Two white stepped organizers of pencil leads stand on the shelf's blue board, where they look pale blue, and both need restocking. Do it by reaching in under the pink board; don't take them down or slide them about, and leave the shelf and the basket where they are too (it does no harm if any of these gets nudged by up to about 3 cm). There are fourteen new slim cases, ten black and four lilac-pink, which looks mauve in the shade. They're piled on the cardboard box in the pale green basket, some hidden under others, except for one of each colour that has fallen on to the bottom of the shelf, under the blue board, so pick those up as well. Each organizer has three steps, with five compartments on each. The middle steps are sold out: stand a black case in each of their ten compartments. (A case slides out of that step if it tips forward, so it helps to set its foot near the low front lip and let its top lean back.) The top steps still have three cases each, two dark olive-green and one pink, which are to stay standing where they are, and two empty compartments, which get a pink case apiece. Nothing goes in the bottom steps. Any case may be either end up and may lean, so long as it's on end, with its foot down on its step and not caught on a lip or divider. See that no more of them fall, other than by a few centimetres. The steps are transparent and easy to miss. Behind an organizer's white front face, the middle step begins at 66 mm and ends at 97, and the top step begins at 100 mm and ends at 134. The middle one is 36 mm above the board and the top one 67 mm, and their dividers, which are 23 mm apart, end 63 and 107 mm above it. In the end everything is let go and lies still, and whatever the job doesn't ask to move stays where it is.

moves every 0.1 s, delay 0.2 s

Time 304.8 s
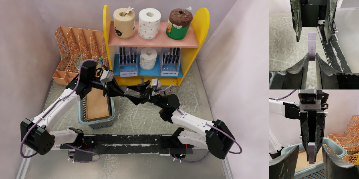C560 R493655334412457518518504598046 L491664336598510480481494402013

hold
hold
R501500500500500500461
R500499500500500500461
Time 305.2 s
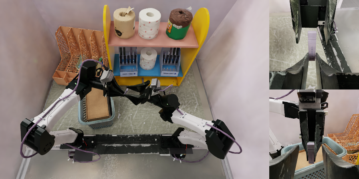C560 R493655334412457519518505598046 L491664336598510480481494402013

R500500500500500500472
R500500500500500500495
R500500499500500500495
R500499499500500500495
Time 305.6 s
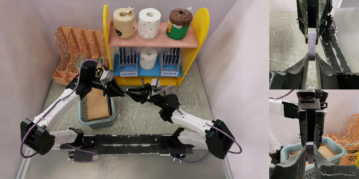C560 R493655335412457519519505598012 L491664335598510480481494402013

R500500500
hold
L500500501500499500519
L500500501500499500519
L500500501500499500517
hold
R509502498501502501490 L490500503501495500500
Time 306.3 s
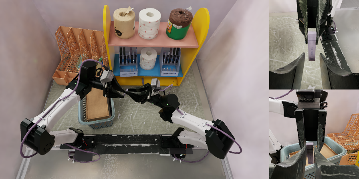C560 R493655335412458519519505598012 L491664335598510480481494402030

R518505498501504502490 L480499506502491499500
R529507505502511504490 L471500507500484501500
R537511514503518505490 L466504507497479503500
R539508528503524506490 L471508506492477507500
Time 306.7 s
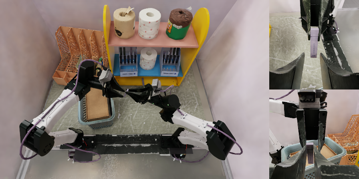C560 R495655334412457519520504598012 L489663336598510485485496401030

R539504537503527507490 L477513505487477509500
R539500542502528507490 L481519506483477511500
R540500544501528507490 L482521507481476512500
R532500533501522506490 L484518507484481510500
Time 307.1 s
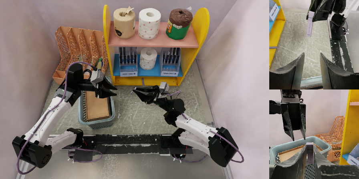C560 R504657340418453533537502593012 L481661337599513505505495400030

R532501533500521505490 L484514506486482510500
R532503535499521505490 L483510506488482510500
R531504535499520504490 L484506505490483509500
R533503537498520504490 L483505503490483509500
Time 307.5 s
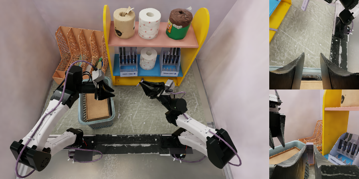C560 R512655350429449548555502584012 L477666339595524519524482405030

R535499536499520504490 L483506503490483509500
R535496535500520505490 L483506503491484509500
R536492536501520505490 L482508503491484509500
R537489536502520505490 L481508502491484509500
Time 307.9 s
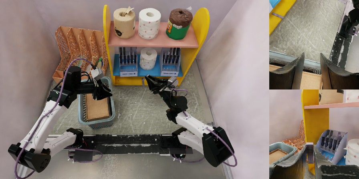C560 R520657361439450561569505572012 L472668340589534531540476412030

R539487536503520505490 L480508502491484509500
R541487536503521505490 L480507501492484510500
R541487535503521505490 L479507501492484510500
R541488534503521505490 L480507501492484510500
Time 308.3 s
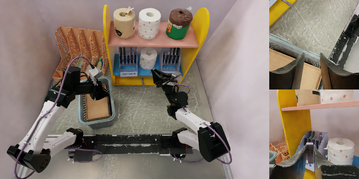C560 R529657372451450572580507559012 L468671341580545540555473421030

R542488533503522505490 L479507501491484510500
R543489533503523504490 L479508502491484510500
R541489530503522504490 L480508502491485509500
R543490530504523503490 L480510503490484510500
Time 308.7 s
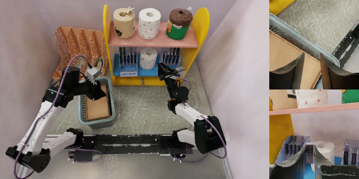C560 R538655383466449579590508544012 L462672342569555547568473432030

R544491530503524503490 L479511502489483511500
R539492525503522503490 L482508502490485509500
R538494526503522502490 L481509502489484510500
R538497528502523502490 L479510502488482511500
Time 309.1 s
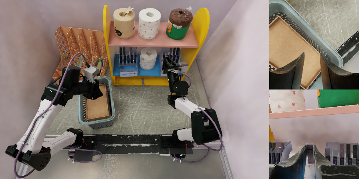C560 R548654393482449584596509526012 L457674342557565551579474445030

R531497522502518502490 L483507502491486509500
R525505521500513501490 L484507501490486510500
R518508518500508501490 L484506500491487510500
R514508517500506501490 L486505501492488509500
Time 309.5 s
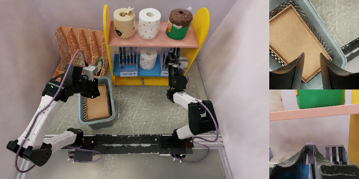C560 R554655402496450586599509510012 L452677343543574551588477459030

R512510517499505501490 L484507501490486511500
R511507513500504501490 L482507500490485513500
R512502509501504501490 L485505500491487512500
R511500505501504501490 L484506499492487512500
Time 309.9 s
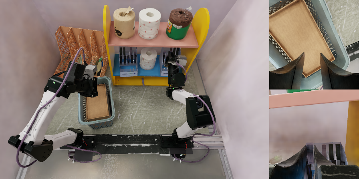C560 R556659408499453588600508506012 L449678343532582548594481471030

R510498501502503501490 L483506498493488511500
R509497500502503501490 L483505498493488510500
R509497500502503501490 L484505499493489510500
R509497500502503501490 L487503498495491508500
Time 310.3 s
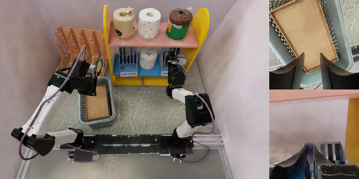C560 R556660410499454589600508505012 L446679343518588544598489482030

R509497500502503501490 L488503500495492508500
R508497500502503501490 L488503500496492507500
R505497500502502501490 L491502501496494506500
R502498499 L492503500497496504500
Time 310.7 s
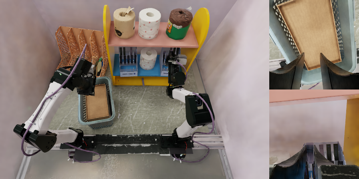C560 R558660410501454589600508504012 L443680343509591541599494490030

L494501499498497503500
L494500499499498503500
L495500499499498503500
L495500500500498502500
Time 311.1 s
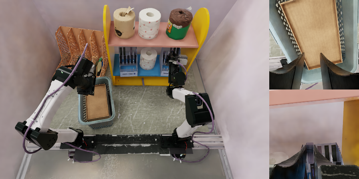C560 R559659410502452588600509502012 L442681344506592539600496493030

L496500500
L497500500
hold
hold
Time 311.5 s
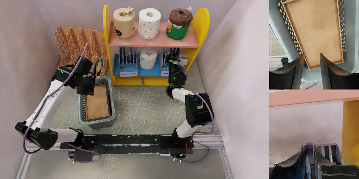C560 R559659410502452588600509502012 L441681343505592539600498494030

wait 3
R499501507
R499501513
R499500514
R499501515
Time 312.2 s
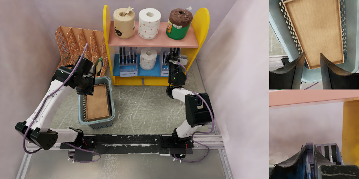C560 R559659411502452588600509502012 L441681343504592539600498494030

R500501513
R500501513
R501502512
R501502510500500500490
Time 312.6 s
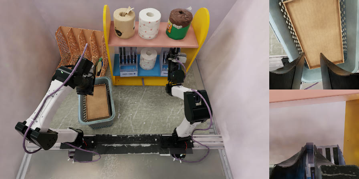C560 R558660415503452588600509502012 L441681343504592539600498494030

R500502509
R500502508
R501501507500500500490
R501498504
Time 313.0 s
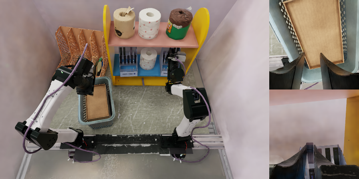C560 R559662418503453588600509501012 L441681343504592539600498494030

R501496502
R500496502
R500496502
R500496502
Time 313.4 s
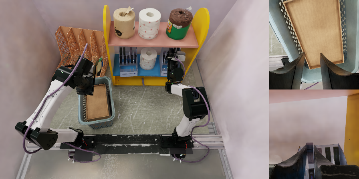C560 R559663419503454588600508501012 L441681343504592539600498494030

R500497501
hold
hold
hold
R500506502498500500490
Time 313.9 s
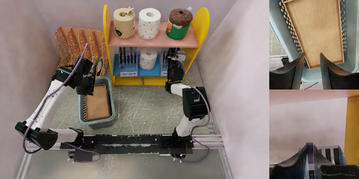C560 R559662419503453588600509501012 L441681343504592539600498495030

R500512503496500500490
R499518504493500499490
R499521505491500499490
R499523505489500499490
R499521504490500499490
R499520503490500499490
